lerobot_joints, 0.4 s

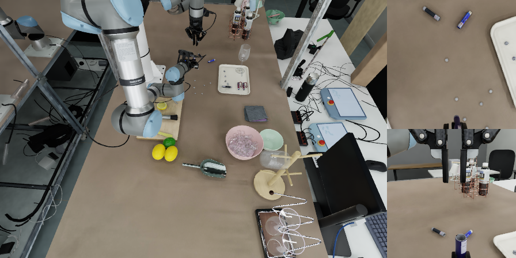R joints 17 -68 89 2 87 13, 350 -15 174, 34 88 -34, 93 -36 0, 12. L joints -30 -144 -111 -57 -111 -137, 359 30 272, 0 0 -100, 93 -36 -1, 17. Camera 417 -1132 1011, -3 57 -82, 100 6 0
{"right_j1.pos": 16.9, "right_j2.pos": -68.4, "right_j3.pos": 89.0, "right_j4.pos": 2.1, "right_j5.pos": 86.5, "right_j6.pos": 13.1, "right_grip.pos": 14, "left_j1.pos": -29.8, "left_j2.pos": -144.3, "left_j3.pos": -111.0, "left_j4.pos": -56.8, "left_j5.pos": -111.2, "left_j6.pos": -136.7, "left_grip.pos": 20}

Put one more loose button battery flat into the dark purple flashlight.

{"right_j1.pos": 16.9, "right_j2.pos": -68.4, "right_j3.pos": 89.0, "right_j4.pos": 2.1, "right_j5.pos": 86.5, "right_j6.pos": 13.1, "right_grip.pos": 0, "left_j1.pos": -28.5, "left_j2.pos": -137.7, "left_j3.pos": -105.7, "left_j4.pos": -69.0, "left_j5.pos": -110.3, "left_j6.pos": -137.7, "left_grip.pos": 19}
